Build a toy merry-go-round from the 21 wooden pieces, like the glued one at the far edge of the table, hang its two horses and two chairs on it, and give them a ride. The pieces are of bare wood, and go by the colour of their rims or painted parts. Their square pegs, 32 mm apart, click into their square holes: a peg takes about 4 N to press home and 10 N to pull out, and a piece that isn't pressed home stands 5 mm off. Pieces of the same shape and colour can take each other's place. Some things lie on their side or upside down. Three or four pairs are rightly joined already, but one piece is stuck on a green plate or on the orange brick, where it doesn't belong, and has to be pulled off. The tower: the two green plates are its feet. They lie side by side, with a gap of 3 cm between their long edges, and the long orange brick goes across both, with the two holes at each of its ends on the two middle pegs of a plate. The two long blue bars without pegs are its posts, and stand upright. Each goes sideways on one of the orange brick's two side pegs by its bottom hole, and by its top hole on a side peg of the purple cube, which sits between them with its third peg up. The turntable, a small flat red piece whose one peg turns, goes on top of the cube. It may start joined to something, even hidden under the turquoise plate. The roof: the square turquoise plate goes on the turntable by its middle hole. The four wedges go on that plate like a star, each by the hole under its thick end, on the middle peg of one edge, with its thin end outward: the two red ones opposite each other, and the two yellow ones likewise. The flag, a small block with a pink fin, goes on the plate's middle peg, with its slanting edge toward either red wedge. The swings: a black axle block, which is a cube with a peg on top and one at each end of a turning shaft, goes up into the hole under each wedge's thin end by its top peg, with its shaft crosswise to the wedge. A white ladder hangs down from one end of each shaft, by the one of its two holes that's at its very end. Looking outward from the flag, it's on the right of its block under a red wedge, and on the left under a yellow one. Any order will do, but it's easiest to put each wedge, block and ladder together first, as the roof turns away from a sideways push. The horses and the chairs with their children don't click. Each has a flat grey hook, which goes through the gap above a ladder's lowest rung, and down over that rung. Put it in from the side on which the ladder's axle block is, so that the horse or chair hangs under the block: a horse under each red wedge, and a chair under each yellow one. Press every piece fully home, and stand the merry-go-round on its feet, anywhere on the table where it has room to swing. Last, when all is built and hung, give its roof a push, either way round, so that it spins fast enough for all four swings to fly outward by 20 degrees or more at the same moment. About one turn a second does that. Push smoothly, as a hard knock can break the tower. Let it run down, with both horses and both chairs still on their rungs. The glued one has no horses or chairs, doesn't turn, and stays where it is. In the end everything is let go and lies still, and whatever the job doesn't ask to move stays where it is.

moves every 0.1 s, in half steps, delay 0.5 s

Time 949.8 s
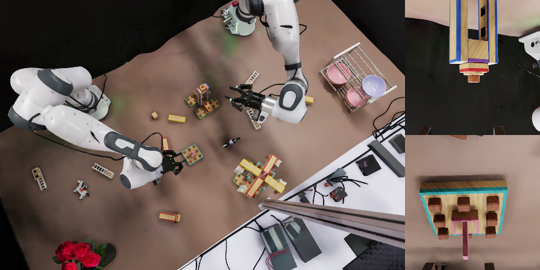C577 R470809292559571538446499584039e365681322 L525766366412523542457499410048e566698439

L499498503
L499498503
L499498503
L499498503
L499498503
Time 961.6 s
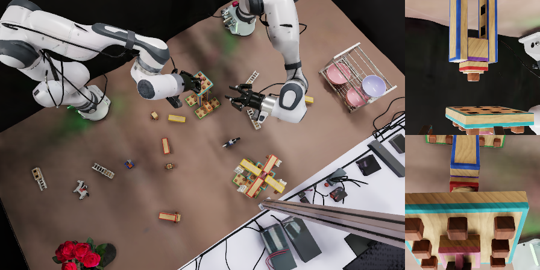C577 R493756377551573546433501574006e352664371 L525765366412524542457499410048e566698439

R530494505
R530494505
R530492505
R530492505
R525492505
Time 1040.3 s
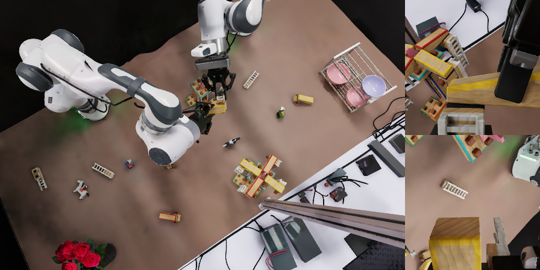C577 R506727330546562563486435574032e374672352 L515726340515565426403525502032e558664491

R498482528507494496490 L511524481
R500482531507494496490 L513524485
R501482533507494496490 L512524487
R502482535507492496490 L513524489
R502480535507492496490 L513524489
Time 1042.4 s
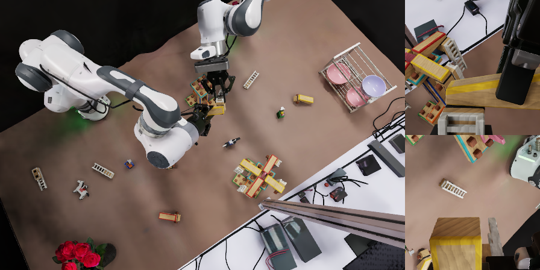C577 R505727329546561564484434574032e374672352 L514727338515565425403525503032e557664490

R498506492 L498498505
R498506487
R498508487
R498508487
R498508487
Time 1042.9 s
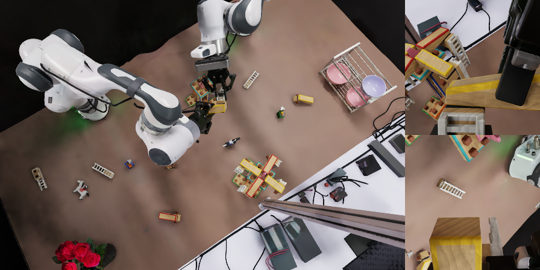C577 R506727331546561564485434573032e374672352 L515726340516565426403526502032e558664491

R499504494 L500500500
R498500501500500500490
L500500500500500500517
L500500500500500500517
L500500500500500500517
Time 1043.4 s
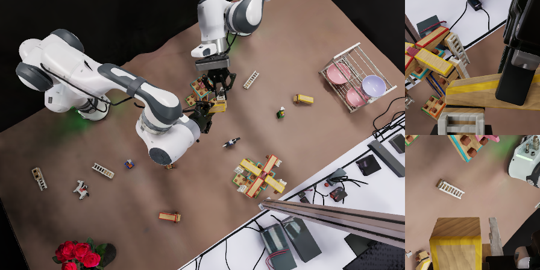C577 R506727331546561564486434573032e374672352 L515726340516566426403526502032e558664491

L500502500500500500510
R497496504 L504508498
R497494504 L504512498
R497494504 L503512496
R497494504 L503510496
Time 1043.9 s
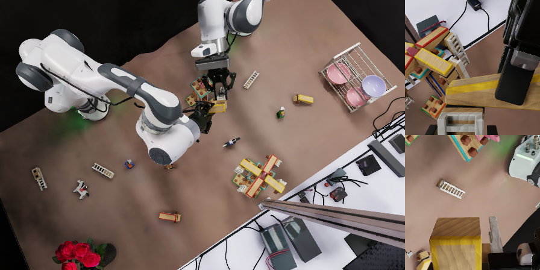C577 R506727331546561564486434573032e374672352 L515726340516566426403526502044e558664492

R497494504 L502506495
R497494504 L501504493
R497494504 L501502493
R497496504 L501502493
R499498503 L501502493
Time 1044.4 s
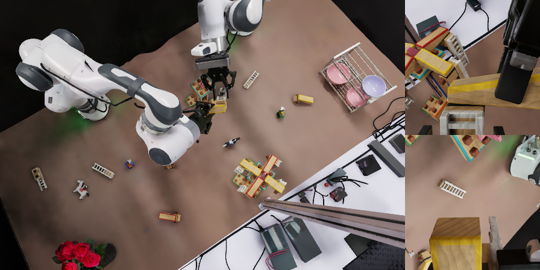C577 R506727331546561564486434574032e374672352 L515726341516566426403526503048e559664492

L496490506
L493476521
L489460537
L487446554
L494448564502494504500
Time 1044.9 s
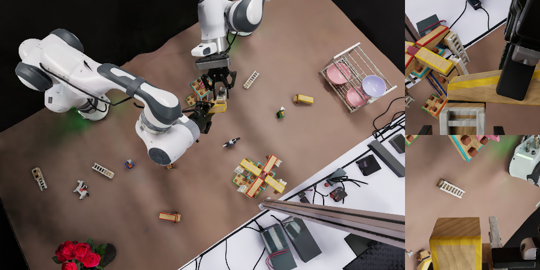C577 R506727331546561564486434573032e374672352 L516726341516566427403526502048e559664492

L504454570505488506500
L522476572507484510500
L537494569509480513500
L549510567510478515500
L557518565511474517500
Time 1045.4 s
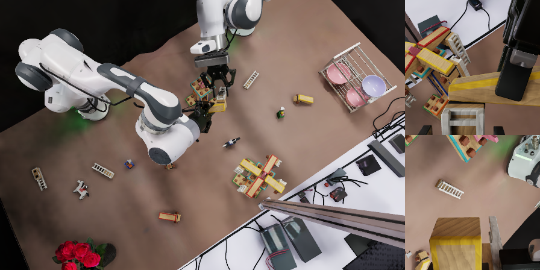C577 R506726332546561565486433573032e374672352 L515724342516566426404526502048e559664493

L563524563511472517500
L565526559510472520500
L567526554509472518500
L568526551509472518500
L568528551509472518500
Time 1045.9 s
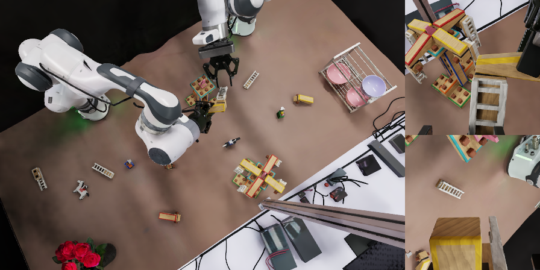C577 R506726331546561565486433573032e374672352 L519720352520571432403522493048e564663500

L567528549509470518500
R500492504497494499490 L568530551510470520500
R498484510496488496490 L571530552510468520500
R494470523491476491490 L573532553510468520500
R491460531487466488490 L576534554510466520500
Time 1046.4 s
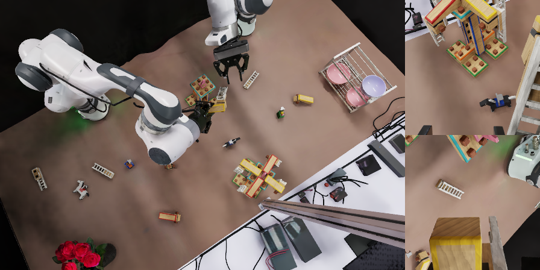C577 R506726331546561565486433573032e374672352 L531726360524578442403514479048e568663504

R488458544485460487490 L577536555511466521500
R488460553484456486490 L578536557511464521500
R489468559483454484490 L578536557511464521500e518504540
R489478564483452484490 L578536557511464521500e515504539
R489488568481452485490 L578536557511464521500
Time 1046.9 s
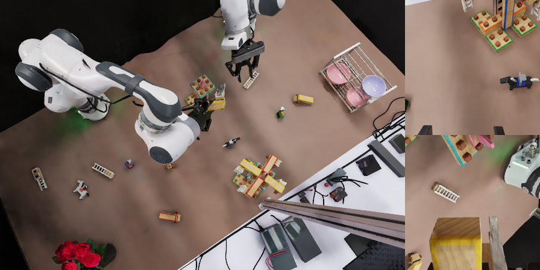C577 R505724333543561566481435573032e374672352 L542732365525584452407508464048e571663507

R487492569480452483490 L578536557512464519500
R489496572480452483490 L575536556512462519500
R487498576480450483490 L575536556512462519500
R485502577483450484490 L572534554510464520500
R485504577483450484490 L570534555510464520500
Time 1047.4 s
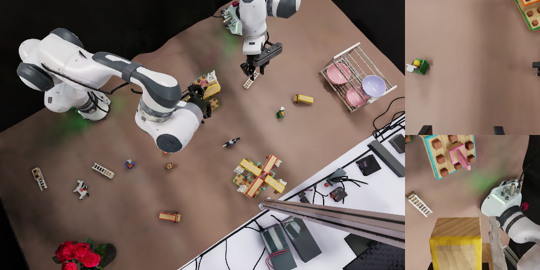C577 R500715345528565571452446569032e375672353 L558741373523591466416501445048e574664510

R487510576482452482490 L558528549509468518500
R487516576482452482490 L549522545507472514500
R487524576482450482490 L533514535505478511500
R484528575482450482490 L521508530504482509500
R483536569482450482490 L509502522501488506500
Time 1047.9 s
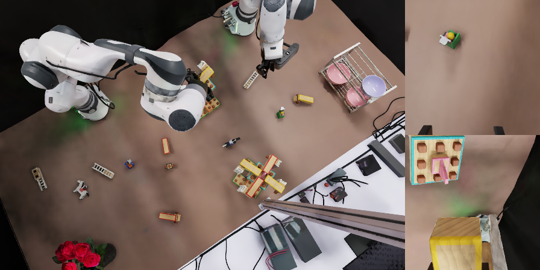C577 R495714359513571570427459555032e376673355 L573749381518596480430498429048e576664512

R484542566483450484490 L503498519500490504500
R484552562483450484490 L501496515499492503500
R486560556483450484490 L498496514499494503500
R487570551485450483490 L498496514498494501500
R490578547484452481490 L498496514498494501500
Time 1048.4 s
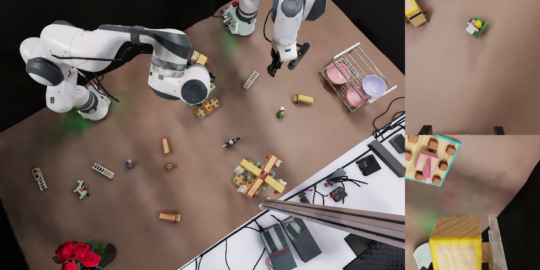C577 R491717372499578563409473533032e377673359 L582754386513598487439498420048e577664512

R495582543486452480490 L500496513
R494584541484452481490 L499494512
R494586537484450481490 L500494509
R494586532484450481490 L500496504
R495584530487452482490
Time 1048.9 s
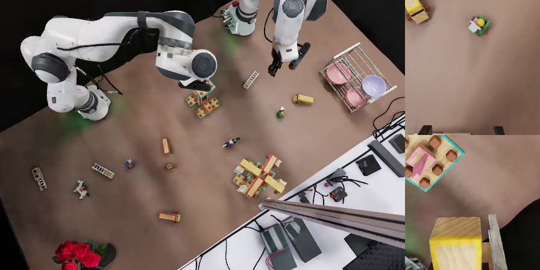C577 R487726382488585551401484504032e378673363 L582754386513598488441497419048e577664513

R495582525487454482490
R496574520487460484490 L504502496
R496566518488464486490 L504502496
R496546515493476490490 L506502495
R496540513495478489490 L506502495
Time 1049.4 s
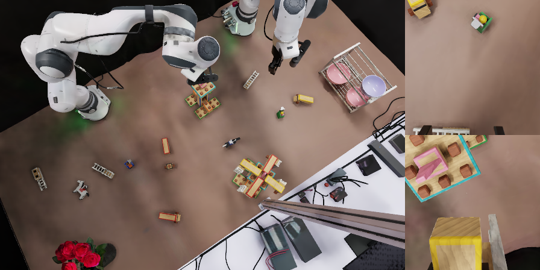C577 R486738387483591539403492477032e378673367 L582754388511598487443496418048e578665515

R497536513495480489490 L504502496
R498532510496482491490 L503502496
R495532512496484491490 L503502496
R495528512496484493490 L502502495
R495528512496484493490 L502502495
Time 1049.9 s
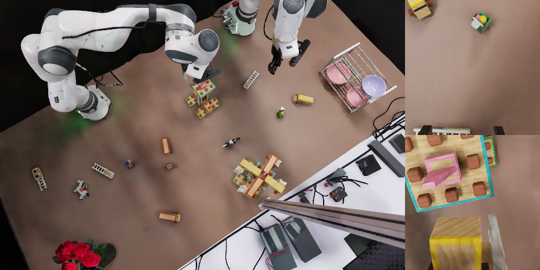C577 R485751390482595526411496454032e378673369 L581754388512598487442496418048e578665515

R495524512496486493490 L502502495
R496526511496488493490 L502500495
R496526511496488493490 L502500495
R495522512496490493490 L500498496
R495516512497492495490 L500496496
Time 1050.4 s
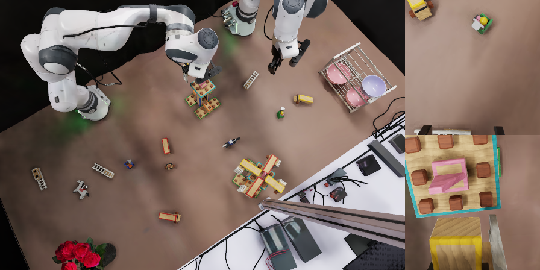C577 R486756390483596522416498445032e378673370 L582754388512598487442496418048e578665515

R494512510498494496490 L500496496
R496508509
R495506507
R495506507e490494494
R495506507
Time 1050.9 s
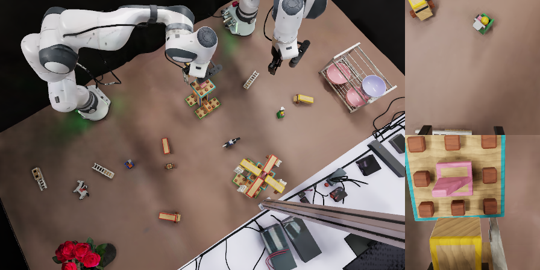C577 R486758390484597519419498441032e378673371 L582754388513598487442497418048e578665515

R494504505
R494498501
R496494496
R496492496
R496494497
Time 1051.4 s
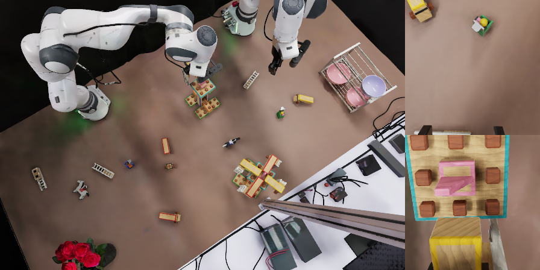C577 R486760391484597518421498439032e378673371 L582754388513598487442497418048e578665514

R497496499
hold
hold
R501504502
R503504501
